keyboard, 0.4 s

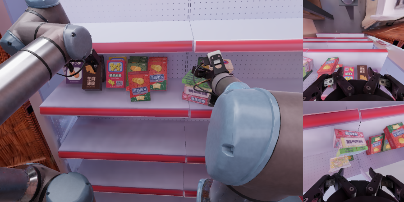R 206 366 775, -4 17 98, -96 -26 0, 88. L -269 333 748, 6 88 47, -99 1 11, 87. Camera 540, -2 54 84, 100 4 0

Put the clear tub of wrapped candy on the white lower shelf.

R> d24 f27 s11 e6 j22
